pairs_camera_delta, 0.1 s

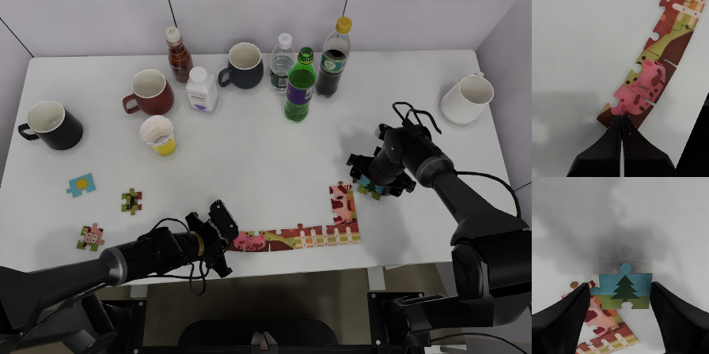R 237 15 862, -3 34 94, 90 42 -12, 62. L -88 139 830, 38 8 92, 55 78 -30, 0. Camera 848, 2 -35 -94

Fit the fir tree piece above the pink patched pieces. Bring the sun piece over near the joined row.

R: position x=-26 y=-16 z=+2 rotation rx=+0.1 ry=-3.9 rz=-11.8 grip=-11 | L: position x=+1 y=+5 z=+8 rotation rx=+0.7 ry=+1.1 rz=-0.3
